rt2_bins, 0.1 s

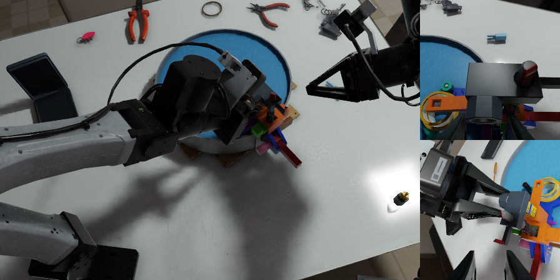R 286 -88 231, -6 89 -45, 72 -27 -64, 24. L 291 20 158, 59 -59 -55, -71 -71 -1, 31. Camera -88 -1 737, 46 12 -88, 13 -99 -7

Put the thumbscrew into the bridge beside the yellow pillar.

0 128 128 128 128 128 128 191 128 128 128 128 128 128 178
